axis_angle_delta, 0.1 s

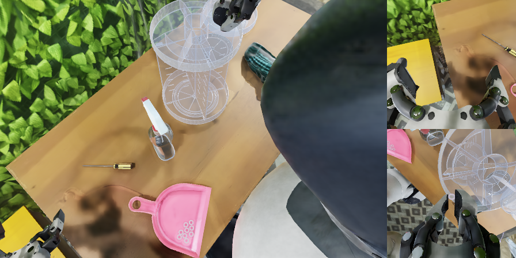R 374 -206 374, 23 26 -94, 77 -63 1, 10. L 456 352 143, 77 -21 -60, -25 -97 1, 121. Camera 163 141 719, 28 -33 -90, -76 -65 0

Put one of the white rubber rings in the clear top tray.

right position: 1.6 -3.3 -0.2; rotation: 0.29 0.42 -0.86 0.9; gripper: 0.5
